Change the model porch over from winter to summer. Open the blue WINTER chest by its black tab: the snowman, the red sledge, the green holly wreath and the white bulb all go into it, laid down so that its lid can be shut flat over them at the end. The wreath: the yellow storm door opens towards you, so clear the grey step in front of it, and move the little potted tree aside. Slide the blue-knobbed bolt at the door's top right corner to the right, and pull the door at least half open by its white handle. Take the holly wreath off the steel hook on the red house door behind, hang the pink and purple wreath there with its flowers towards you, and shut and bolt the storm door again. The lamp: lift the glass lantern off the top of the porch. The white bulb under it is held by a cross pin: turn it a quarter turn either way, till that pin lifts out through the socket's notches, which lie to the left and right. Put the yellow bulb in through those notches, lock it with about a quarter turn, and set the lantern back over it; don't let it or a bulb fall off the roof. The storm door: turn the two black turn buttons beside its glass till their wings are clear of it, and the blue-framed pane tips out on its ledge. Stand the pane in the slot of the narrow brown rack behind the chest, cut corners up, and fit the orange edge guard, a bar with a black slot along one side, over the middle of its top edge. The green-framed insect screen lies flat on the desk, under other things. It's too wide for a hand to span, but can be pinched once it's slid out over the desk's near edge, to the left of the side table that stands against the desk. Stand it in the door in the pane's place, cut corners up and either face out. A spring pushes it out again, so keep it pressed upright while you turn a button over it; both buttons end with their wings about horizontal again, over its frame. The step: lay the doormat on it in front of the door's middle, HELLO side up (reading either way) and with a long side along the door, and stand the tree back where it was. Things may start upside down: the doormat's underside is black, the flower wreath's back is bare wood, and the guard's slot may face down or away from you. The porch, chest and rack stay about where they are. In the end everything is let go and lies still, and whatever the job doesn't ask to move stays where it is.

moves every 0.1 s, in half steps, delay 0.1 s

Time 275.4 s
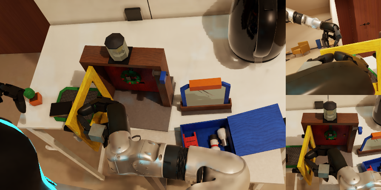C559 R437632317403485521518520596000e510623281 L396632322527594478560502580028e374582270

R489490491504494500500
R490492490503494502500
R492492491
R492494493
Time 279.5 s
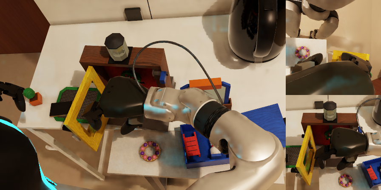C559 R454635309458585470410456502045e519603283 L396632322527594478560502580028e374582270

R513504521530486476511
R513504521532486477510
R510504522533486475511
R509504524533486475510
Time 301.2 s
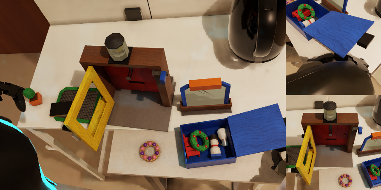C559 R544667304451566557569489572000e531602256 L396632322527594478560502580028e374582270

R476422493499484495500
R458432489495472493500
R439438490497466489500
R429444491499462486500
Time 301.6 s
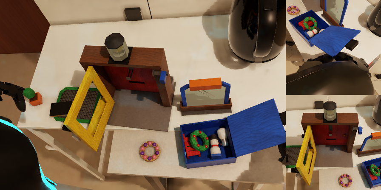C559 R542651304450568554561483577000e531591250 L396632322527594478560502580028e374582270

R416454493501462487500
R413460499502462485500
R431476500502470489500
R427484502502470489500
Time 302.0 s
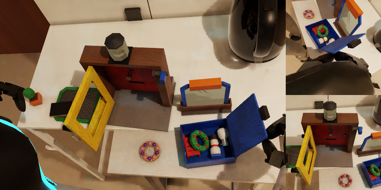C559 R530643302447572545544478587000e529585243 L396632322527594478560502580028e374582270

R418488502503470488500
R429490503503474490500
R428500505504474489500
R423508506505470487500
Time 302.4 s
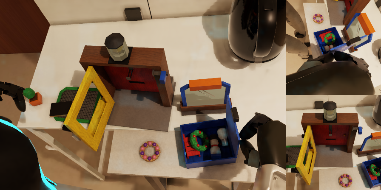C559 R521642302447575540532474591000e529585242 L396632322527594478560502580028e374582270

R431508504504474489500
R434520503504474489500
R429532503504470486500
R437528501502474489500
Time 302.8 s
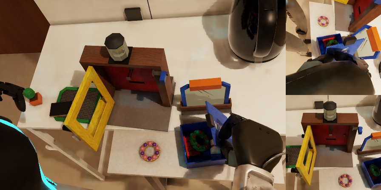C559 R509646303447578533515470594000e530588247 L396632322527594478560502580028e374582270

R449536501503476488500
R451544502504474489500
R458542501503476490500
R473536503504480489500
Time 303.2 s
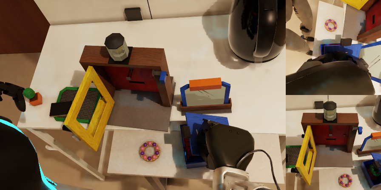C559 R501653303448581527500468595000e531594255 L396632322527594478560502580028e374582270

R477534503504482489500e498536520
R478534501503482490500e498536515
R484516507506486494500
R483510509506486497500
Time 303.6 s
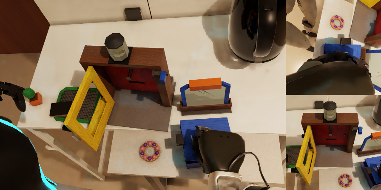C559 R499659303451584524491467594000e531599259 L396632322527594478560502580028e374582270

R484514504504488498500
R483516502503488499500
R486510501503490499500
R487510499503490499500
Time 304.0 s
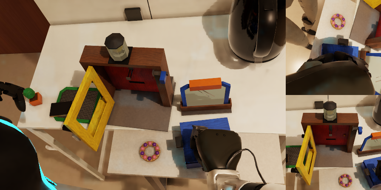C559 R498662304452585523486466593000e530601260 L396632322527594478560502580028e374582270

R485514498501490498500
R484516500501488498500
R487510499500490500500
R486508496499492502500
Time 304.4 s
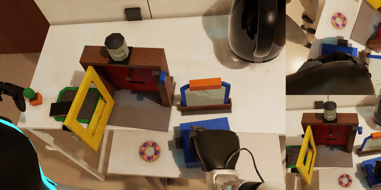C559 R497663305452585524482464592000e530602261 L396632322527594478560502580028e374582270

R486508492496494502500
R488508493497494501500
R486508492495494501500
R486508492495496501500
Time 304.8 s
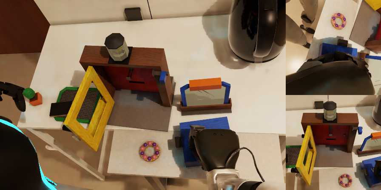C559 R497663305452584524482463591000e530603262 L396632322527594478560502580028e374582270

R486508492495496501500
R486506492495496501500
R486508492495496501500
R488508493495496501500
R488508493496496500500
R487508490495496501500
R486506492495496501500
R487508490495496501500
R489508491495496501500
R489508491495496501500
R489506491496496502500
R489506491496496502500
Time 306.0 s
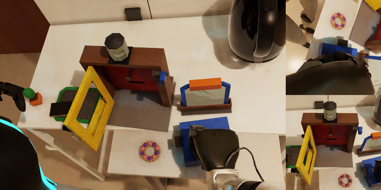C559 R497663305452584525482463591000e530602261 L396632322527594478560502580028e374582270

R491506492
R491506492
R491506492
R491506492
R491506492
R491506492
R491506492
R491506492
R491482492496496500514
R491458492496494500506
R481454489495486493517
R473462494496476484517
R469476494495468476530
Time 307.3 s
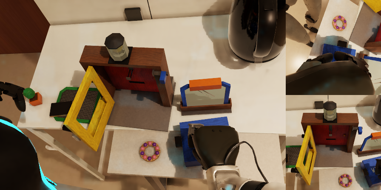C559 R496658304456588517474470592006e531598260 L396632322527594478560502580028e374582270

R471482495493466475526
R471488497493466475536
R472490500491466476530
R471494502492464477537
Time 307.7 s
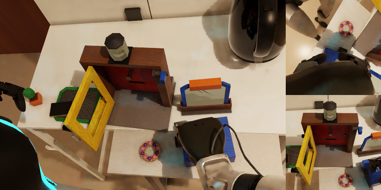C559 R492656303468595503452481586034e530595262 L396632322527594478560502580028e374582270

R470496504492464477530
R468502507493462480526
R469504510495464481519
R479502509498474487514
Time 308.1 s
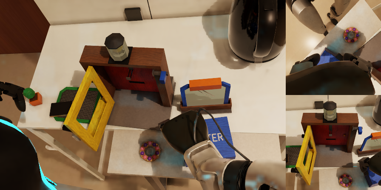C559 R487657303482598492433494574058e528594268 L396632322527594478560502580028e374582270

R482500511501482491510
R483498513501486494508
R480498514502486497506
R482496515504486498505e496508511
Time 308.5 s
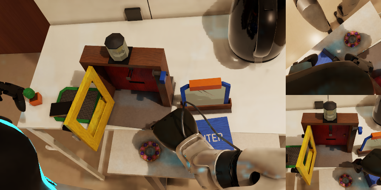C559 R485658304488599488427500569063e527594272 L396632322527594478560502580028e374582270

R479496516504486498505
R478494518505486496505
R482492515505490499505
R490490513506494501505
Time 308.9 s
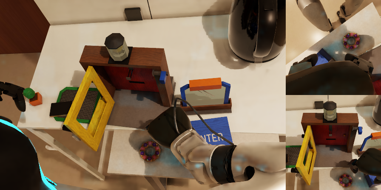C559 R483659305492599485423503564063e526595274 L396632322527594478560502580028e374582270

R492490509506496501505
R491490508505496503505
R491488508505496503505
R491488508505496503505
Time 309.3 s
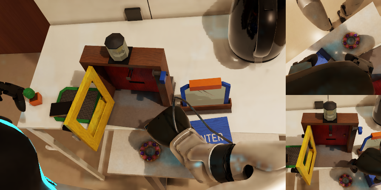C559 R483659306492599486423503564063e526595274 L396632322527594478560502580028e374582270

R494492506505496503505
R496494502503498502505
R496496502502498501505
R499498502502500501505
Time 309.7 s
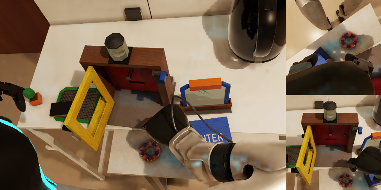C559 R482658306491599488422501563063e526595274 L396632322527594478560502580028e374582270

hold
hold
hold
hold
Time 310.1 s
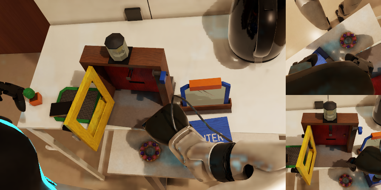C559 R482658306491599488422500563064e525596275 L396632322527594478560502580028e374582270

R474516501
R450532503
R459526507
R470524513502506497500
R467526513502506497500
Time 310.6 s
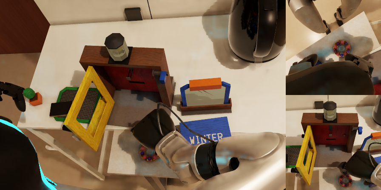C559 R474663307491599488422500562064e521602280 L396632322527594478560502580028e374582270

R462528510
R481528510502506497500
R491528508
R493528505
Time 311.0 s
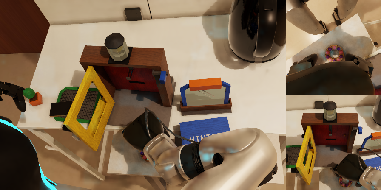C559 R467668307490599488422500562064e516608284 L396632322527594478560502580028e374582270

R495522504
R498518503
R501516503
R502518501
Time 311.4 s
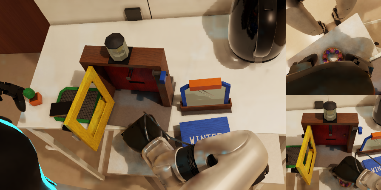C559 R466671307490599488422500563064e514611284 L396632322527594478560502580028e374582270

R501518498
R501518498
R500514500
R500508500
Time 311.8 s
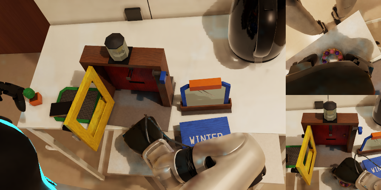C559 R467674307491599489423500564064e514613284 L396632322527594478560502580028e374582270

hold
R501504498498498499460
R501504498498498499460
R499504497498498499460
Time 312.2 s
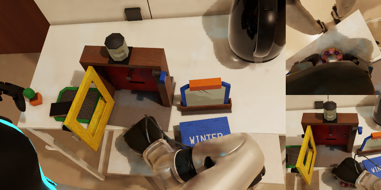C559 R467674307491599489423500563051e514613284 L396632322527594478560502580028e374582270

R499502497500498500460
R499502497500498500460
R499502497500498500460
hold
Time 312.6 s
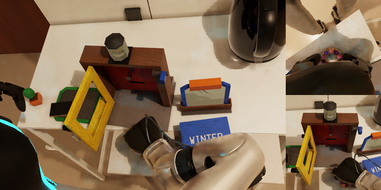C559 R467674307491599489422500563051e514612284 L396632322527594478560502580028e374582270

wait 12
R499484497
R499466497
R496460502503490499490
R495464509504480500490
R495474513510468499490
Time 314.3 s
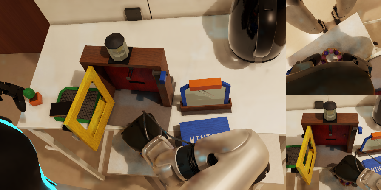C559 R467668309491599491419498559051e515608285 L396632322527594478560502580028e374582270

R495482513511462497490
R495488516512460495490
R498488520513458494490
R498488520515458490490
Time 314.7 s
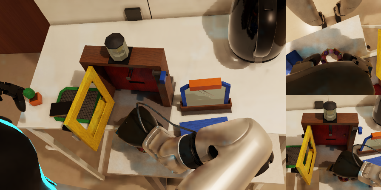C559 R465665311495600497406497534051e514602287 L396632322527594478560502580028e374582270

R498488520514460487490
R498488520514460487490
R499486522515462486490
R499488522514462483490
